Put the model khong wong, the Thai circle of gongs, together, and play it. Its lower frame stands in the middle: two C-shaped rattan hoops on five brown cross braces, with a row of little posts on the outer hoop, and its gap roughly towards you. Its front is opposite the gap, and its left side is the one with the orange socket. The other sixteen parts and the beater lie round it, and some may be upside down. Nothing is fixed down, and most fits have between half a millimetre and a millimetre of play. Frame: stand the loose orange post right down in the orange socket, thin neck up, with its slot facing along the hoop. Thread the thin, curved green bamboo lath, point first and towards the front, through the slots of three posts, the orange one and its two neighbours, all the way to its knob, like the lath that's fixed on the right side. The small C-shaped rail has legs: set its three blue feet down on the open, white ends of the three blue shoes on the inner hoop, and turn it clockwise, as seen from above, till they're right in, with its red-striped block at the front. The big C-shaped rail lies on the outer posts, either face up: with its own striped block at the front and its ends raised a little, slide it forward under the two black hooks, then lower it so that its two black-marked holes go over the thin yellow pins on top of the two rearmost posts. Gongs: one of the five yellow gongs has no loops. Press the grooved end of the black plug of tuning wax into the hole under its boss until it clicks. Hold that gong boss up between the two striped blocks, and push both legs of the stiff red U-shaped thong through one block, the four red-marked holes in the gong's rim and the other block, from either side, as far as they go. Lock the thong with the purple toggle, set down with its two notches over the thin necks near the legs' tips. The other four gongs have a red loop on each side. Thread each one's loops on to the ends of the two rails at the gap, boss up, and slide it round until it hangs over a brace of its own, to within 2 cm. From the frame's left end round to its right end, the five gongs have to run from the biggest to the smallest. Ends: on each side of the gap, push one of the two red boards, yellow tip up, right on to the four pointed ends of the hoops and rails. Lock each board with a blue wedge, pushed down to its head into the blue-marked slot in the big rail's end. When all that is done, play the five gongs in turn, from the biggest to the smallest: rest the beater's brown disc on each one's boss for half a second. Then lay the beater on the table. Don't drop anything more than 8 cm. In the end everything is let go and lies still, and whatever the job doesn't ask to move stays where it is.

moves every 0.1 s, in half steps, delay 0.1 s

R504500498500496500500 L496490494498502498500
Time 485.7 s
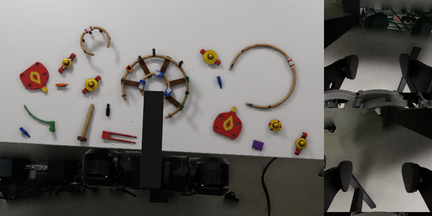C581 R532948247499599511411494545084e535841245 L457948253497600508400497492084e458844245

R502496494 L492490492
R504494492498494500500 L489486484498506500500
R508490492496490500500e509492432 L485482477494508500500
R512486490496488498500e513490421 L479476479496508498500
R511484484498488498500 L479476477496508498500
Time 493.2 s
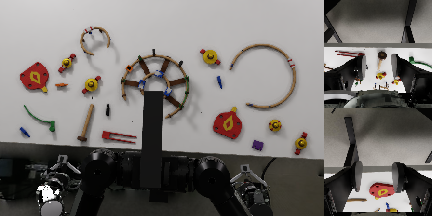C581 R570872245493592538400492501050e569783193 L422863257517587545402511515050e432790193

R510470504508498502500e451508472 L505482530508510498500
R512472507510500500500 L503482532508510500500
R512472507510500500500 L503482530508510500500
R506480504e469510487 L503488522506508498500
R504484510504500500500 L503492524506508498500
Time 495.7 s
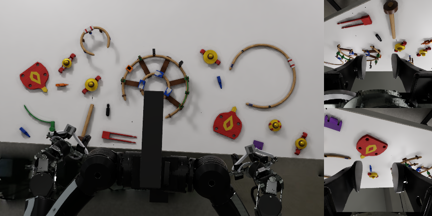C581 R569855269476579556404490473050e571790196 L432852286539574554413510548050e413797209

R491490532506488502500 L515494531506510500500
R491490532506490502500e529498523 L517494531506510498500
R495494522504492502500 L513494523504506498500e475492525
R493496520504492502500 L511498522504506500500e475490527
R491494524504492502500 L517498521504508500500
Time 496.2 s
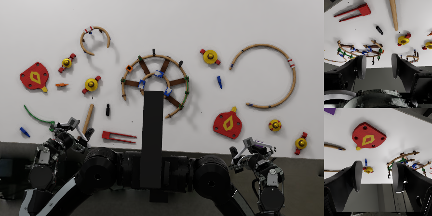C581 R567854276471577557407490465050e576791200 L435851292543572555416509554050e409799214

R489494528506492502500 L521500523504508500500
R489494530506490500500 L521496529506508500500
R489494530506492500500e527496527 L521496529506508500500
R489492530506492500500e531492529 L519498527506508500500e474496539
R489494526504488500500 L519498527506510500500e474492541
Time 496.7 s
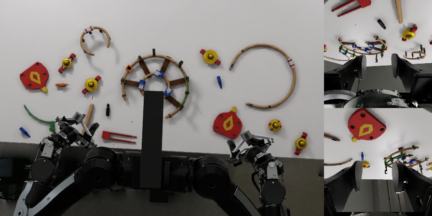C581 R564852283466573559409491459050e581792205 L440851298547569555420508559050e405800221

R491496518504492500500 L513498519502508500500
R489496522504494502500 L513498519504506500500
R487500523504494502500e521498525 L517500521504506500500
R485498529504492500500e525496533 L521502525504506500500
R483498527504490500500 L519500529504506500500
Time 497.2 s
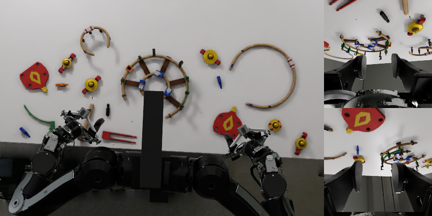C581 R561851288462571559412491454050e585792210 L445851302551567554423508563050e402801226

R483498527504492500500 L519500527504506500500
R485498529506492500500 L517500527506506500500
R485496529506492500500e523496535 L517500527506506500500
R489496522504494500500e521490529 L511500522
R489502518502494498500 L511500522504504502500
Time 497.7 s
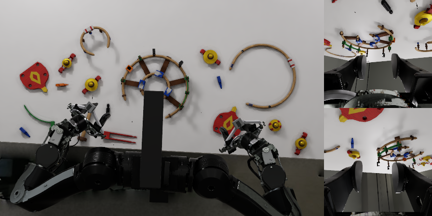C581 R557851294458569559415492448050e589793217 L450851307554565554426507567050e401805233

R485502521502494500500 L515502521504504502500
R483500525504494500500 L517502525504506502500
R483500529506494500500 L517500527504506500500
R483502529506494500500 L517500527506504500500
R485500529506494500500 L521500527506504500500
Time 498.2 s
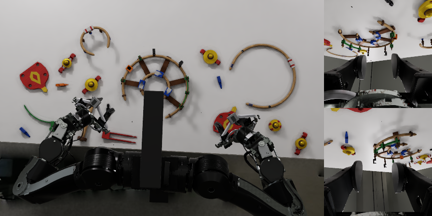C581 R552851299454566559418492444050e592795222 L454851311556564553429504570050e402809238

R485500529506494500500e507514530 L523502525504506498500
R491500522e507508524 L515500519
R491500520502496498500 L513500519504504500500
R487500525504494498500 L517502521504504500500
R483500527506494500500 L521502525504506500500
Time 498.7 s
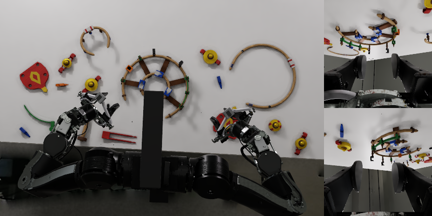C581 R548851304451565558420494440050e592799228 L458852316559562552432503573050e404814243

R483500529506494500500 L521500525504506500500
R481502527504494500500 L521500525504506498500
R481500529504494500500 L521500525504506498500
R481500529506494502500 L519502523504504500500e505510530
R485498523506496502500 L517500519504504500500e501504526
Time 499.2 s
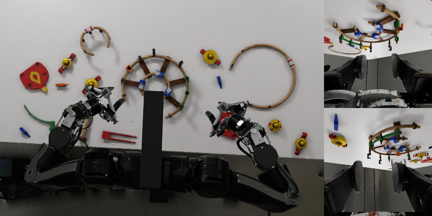C581 R544851309448563558423496436050e591804233 L463852320562560551436502577050e406819248

R487500519 L506500512
R487502517502496500500 L498498508
R487502519 L498500504
R491502518504496500500
R491500516e501504516
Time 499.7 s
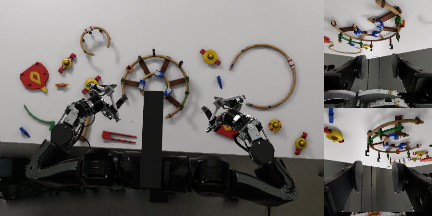C581 R541851313446561558425497434050e590808237 L465852322563559551437501577050e406819250

R491502512e503502516
R492502510502498500500
R497500512 Le492490504
R496502510502498500500 Le492490504
R492502508
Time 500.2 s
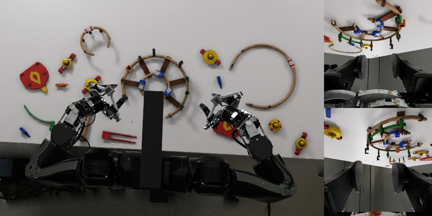C581 R539851316445560558426498432050e590809239 L465852322563559550437501578050e406819251

R494504506
R494502506502498500500
R496502506
R496502506e504496512
R496502506e506494512
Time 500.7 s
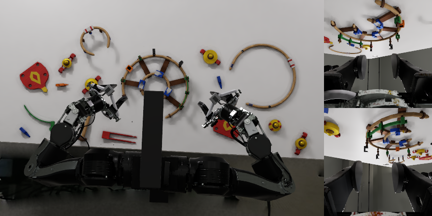C581 R537852317444560558427498431050e589811241 L465852322563559551437501577050e406818251

R498502504500498500500
R500502506
R500502504
R498502504
R498502504500498500500
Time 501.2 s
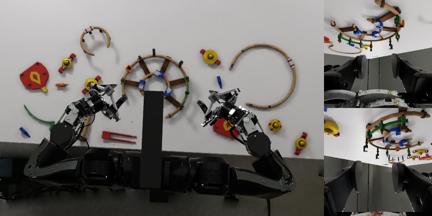C581 R537852318444559558428499431050e590810243 L465852322563559551437501577050e405818251

R496502504
R496504504
R496504504502498500500 Le494492504
R496504504 Le494492504
Re504494506
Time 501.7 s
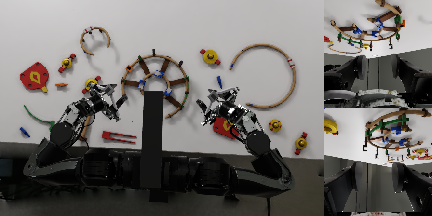C581 R536852319443559557429499430050e589811244 L465852322563559551437501577050e405818251

Re504494506
hold
R504500500
R504502500
hold
hold
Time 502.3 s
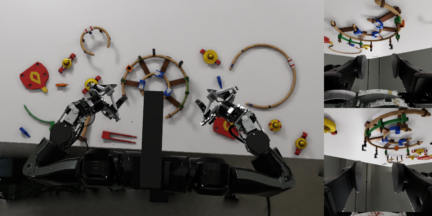C581 R535852319443559557429499430050e590811244 L465852322563559551437501577050e405818252

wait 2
L491500514504494502500e504506500
L466496555512476507500e514520503
L426486605522452511500e533540513
L384470643529428513500e551558522
L342460649530406509500e569570531
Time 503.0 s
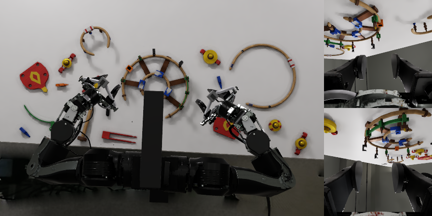C581 R536852319443559557429499430050e590811244 L450851339538557573417486555050e411823254

L313460628526390501500e588574542
L297484583515378487500e602572552
L307520528505374474500e615564561
L345566478494378460500e623552565
L403606442484388449500e625536567
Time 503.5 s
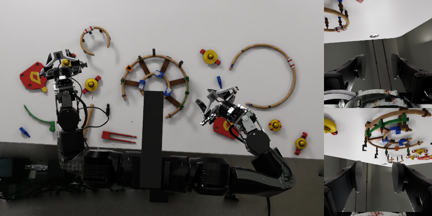C581 R536852319443559557429499430050e590811244 L400850354455550574412489454050e432837265

L469634425478404443500e621522563
L525636425476420445500e612508555
L561624433476438449500e596500546
L572596453480458457500e576494535
L557560474487476473500e549494522
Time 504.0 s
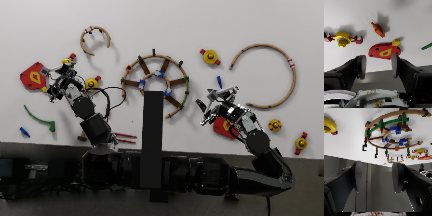C581 R536852319443559557429499430050e590811244 L400879336447581525457500410050e453841276

L530526491496490488500e522496511
L512508497
L504504496
L502502496
L504502496
L504504496
L502504498
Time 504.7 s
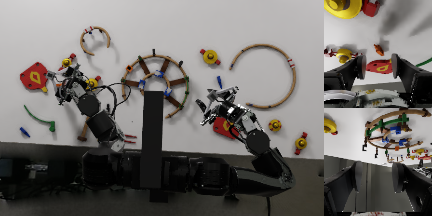C581 R536852319443559557429499430050e590811244 L404882335450584521461501408050e458840278

hold
hold
hold
L500500500500500500479
L500500500500500500479
L500500500500500500488
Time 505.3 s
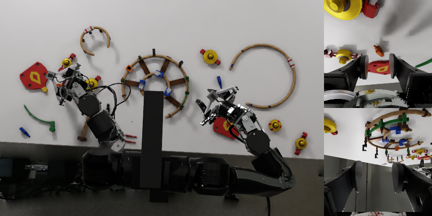C581 R536852319443559557429499430050e590811244 L404882335450584521461501408031e458840278

hold
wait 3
L498508500
L498516500
L498518502
L498516502
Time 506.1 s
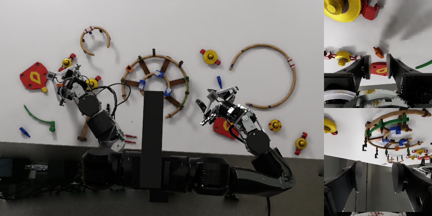C581 R536852319443559557429499430050e590811244 L404884335450584521462500408030e458840278

L496514502
L496512504
L496510504
L494508504
L494504502500502500500
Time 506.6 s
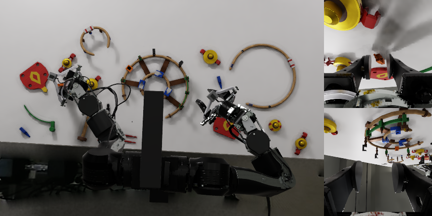C581 R536852319443559557429499430050e590811244 L404888335451584521462500408030e458840279

L496504502
L496506502
L498508502
L496506502
L496504504
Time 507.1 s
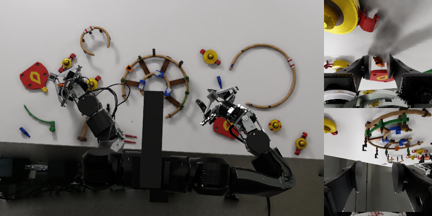C581 R536852319443559557429499430050e590811244 L404889335451585521461500408030e458840279

L496504502
L498506502
L498506500
L500508500
L502508500
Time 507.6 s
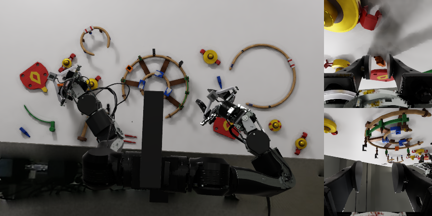C581 R536852319443559557429499430050e590811244 L403889336450584522461501408030e457839280

L502510498
L504512498
L504514496
L506516496
L506516494
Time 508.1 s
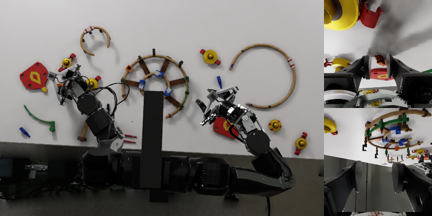C581 R536852319443559557429499430050e590811244 L402889337448583522461501408030e457839280

L508516494
L506516492
L508516492498500494500
L508516492498500494500
L508516492498500494500
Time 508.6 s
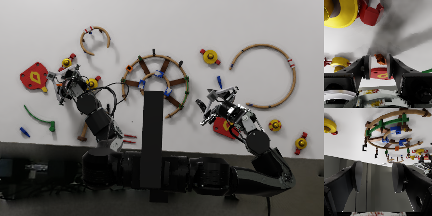C581 R536852319443559557429499430050e590811244 L401889337448582523461501408030e457839280

L510516492498500494500
L510516492496500494500
L510514492496502494500
L510514492498502494500
L510514492498500494500
L510514490498500494500
L510514492498500494500
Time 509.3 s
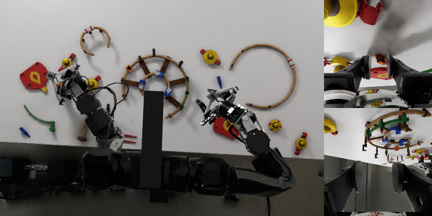C581 R536852319443559557429499430050e590811244 L401889337448582523461501408030e457839280

L510514492498500494500
L512504490496500494500
L513492487496502494500
L512488490
L506492498
L502494504
L500494506500502502470
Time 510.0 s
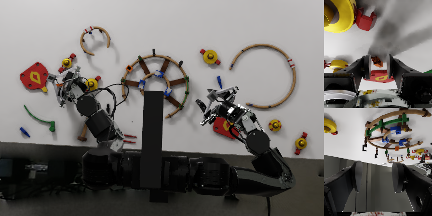C581 R536852319443559557429499430050e590811244 L403889335452585521462501408030e457840279

L500494506500502502470
L498492506500502504483
L498492506502500504491
L498494504502500502491
L500496504502500502491
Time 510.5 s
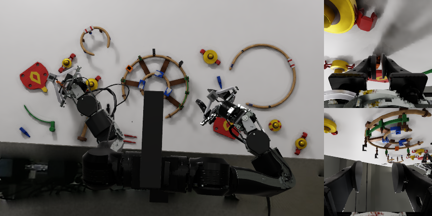C581 R536852319443559557429499430050e590811244 L403889335451585521461500408010e457840279

hold
hold
hold
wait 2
L502488498
L502476498
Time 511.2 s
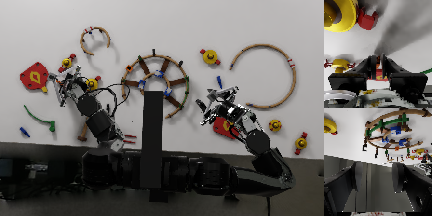C581 R536852319443559557429499430050e590811244 L403888335451584522461501408010e458840279

L504470498
L506472496
L506474496
L504480496
L504478496
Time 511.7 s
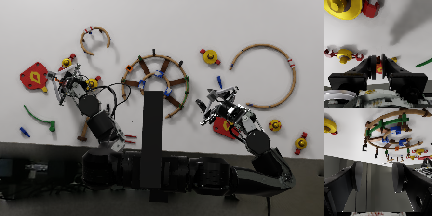C581 R536852319443559557429499430050e590811244 L404880335451584522461501408010e458840278

L506476496
L506472496
L506472496
L506472496
L504478498
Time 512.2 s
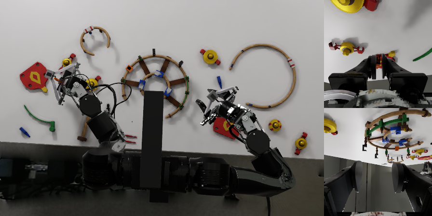C581 R536852319443559557429499430050e590811244 L405874334451584521461501408010e459840278

L502490500
hold
hold
hold
L500498500498504500491e496500500
L494488508498510506491e488500499
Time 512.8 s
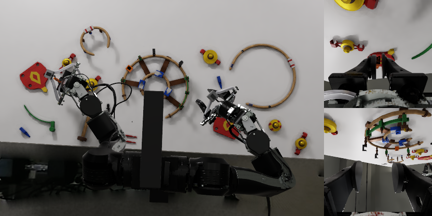C581 R536852319443559557429499430050e590811244 L406872334451585521461500408010e458840278

L483474519499516514491e476500497
L473460527499524522491e464500496
L467448531497532528491e452500492
L470442537493540534491e442498490
L472436539490546540491e431494489
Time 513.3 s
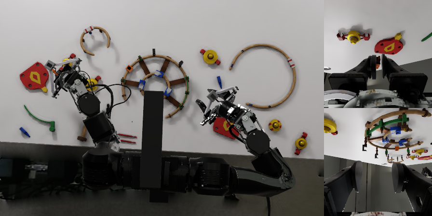C581 R536852319443559557429499430050e590811244 L402863342443576533441490420010e450840277

L480438539486552545491e425490485
L485442535480556547491e419484481
L495452528474560551491e413478480
L501464520466562553491e411472478
L506482510460564556491e409464476
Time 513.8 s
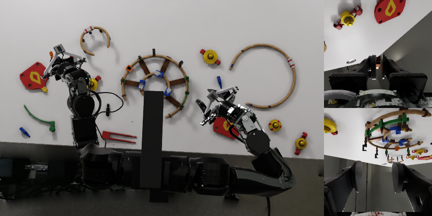C581 R536852319443559557429499430050e590811244 L403851351439560552421451463009e433835273

L506498496454562556491e409456476
L501514478446562556491e411450474
L494530460440560557491e415442472
L483542439436556557491e419438471
L471550421432552553491e425432471
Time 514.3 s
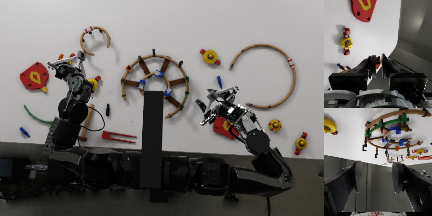C581 R536852319443559557429499430050e590811244 L406856346443558558451419533009e414824268

L456552404430546551491e431428473
L443548390428540549491e439426475
L435540381428536545491e447426476
L427528377430532541491e455426478
L423516375434526539491e461428480
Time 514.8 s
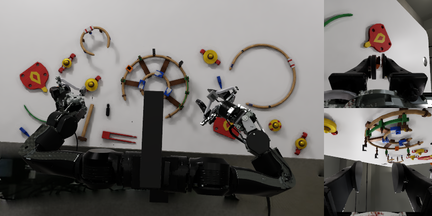C581 R536852319443559557429499430050e590811244 L395869320438567541500448585009e401809262

L423506377439520535491e467432483
L429496387445516528491e475440485
L436488399451512524491e479446487
L446484416461508520491e486456491
L459486438471506513491e490468492
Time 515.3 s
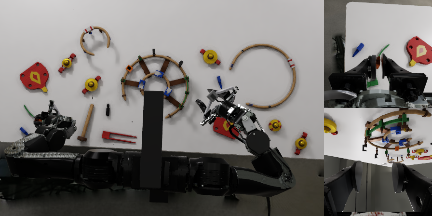C581 R536852319443559557429499430050e590811244 L381869295428566520520492598009e395797259

L472488463482502509491e494480494
L485492483492500504491e498490498
L496498494
L498498496
hold
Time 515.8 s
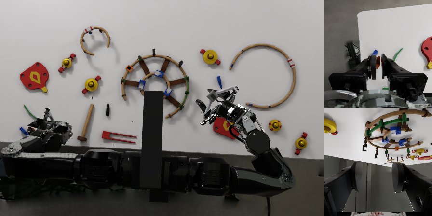C581 R536852319443559557429499430050e590811244 L378868290426565516521500598009e394795259

hold
L496498500
L496498500
hold
L498520500e504516502
L498558500e514548505
L504574498e520560507
L512554494e514542503
L510522498
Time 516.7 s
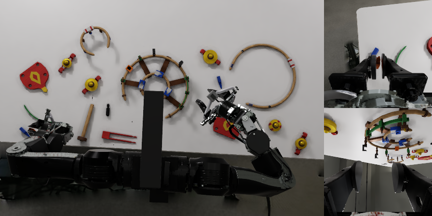C581 R536852319443559557429499430050e590811244 L378877290425565515521501598009e396799259

L504506502
hold
hold
L498504502
L500508502
L502512502
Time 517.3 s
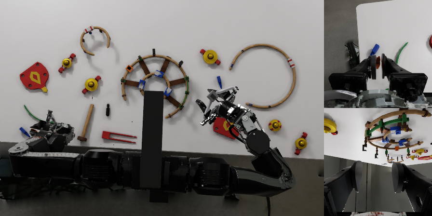C581 R536852319443559557429499430050e590811244 L377877289425564515521501598009e396801259

L504514502
L504512502
L504510502
L504508502
L504508502
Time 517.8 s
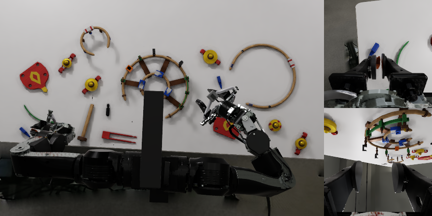C581 R536852319443559557429499430050e590811244 L377879290425564515521501598009e397803259

L502508502
L502508502
L504508502502500500491
L504508502
L504510500
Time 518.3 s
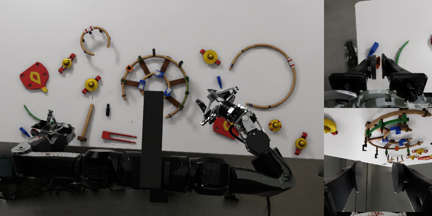C581 R536852319443559557429499430050e590811244 L377881290425564516521500598009e397804260

L502508500
L504508500
L504508500
L504510500
L504508500
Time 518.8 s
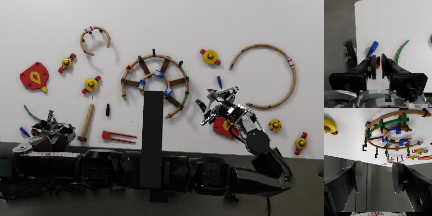C581 R536852319443559557429499430050e590811244 L377882290424564516521500598009e398805260

L504506500
L504504500
hold
hold
L502502500
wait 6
L502502500502500498516
L502502500500500498516
L502500500500502500513
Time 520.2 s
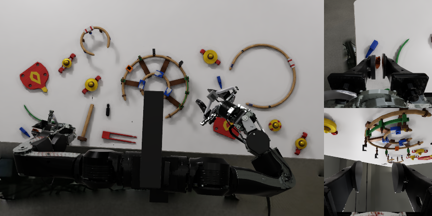C581 R536852319443559557429499430050e590811244 L378883290426565516521499598022e398805260

hold
hold
hold
hold
L500488500
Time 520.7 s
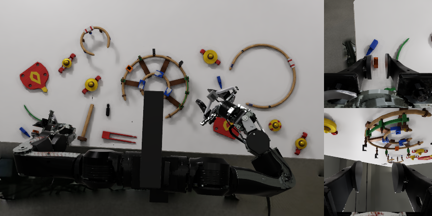C581 R536852319443559557429499430050e590811244 L378882290425564517521499598024e398805260

L502476498
L504470500
L500464500
L500464502
L502464502
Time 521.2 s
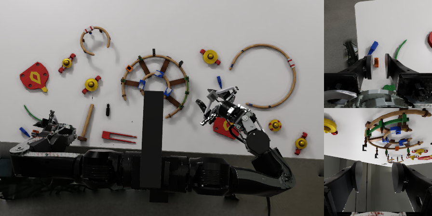C581 R536852319443559557429499430050e590811244 L379877290426565517522500598024e396801259

L500470502500498502500
L500470502
L500468504
L500464504
L498462504
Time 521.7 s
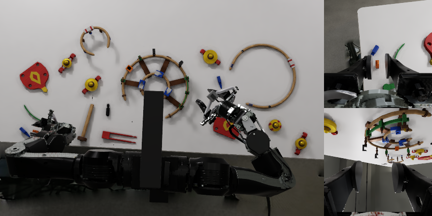C581 R536852319443559557429499430050e590811244 L380870289425564516521501598024e395796258

L500464506
L498464506
L498468506
L498466506502500502514
L498466506502500502514
